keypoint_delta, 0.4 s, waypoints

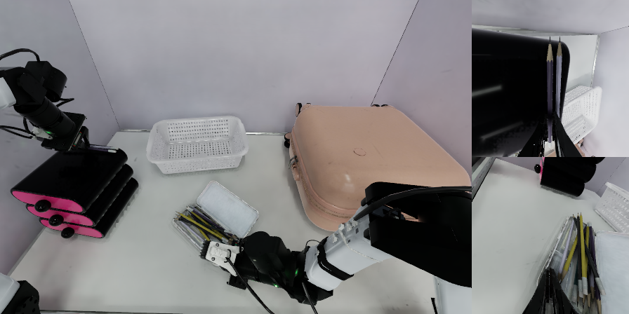R -41 575 260, -79 48 38, 26 -31 92, 0. L -419 393 486, -2 92 40, 12 -39 91, 5. Camera 601, 1 66 75, 100 -2 0

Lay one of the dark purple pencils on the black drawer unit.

R500499501503506498502506498 L499502501502496513498507485
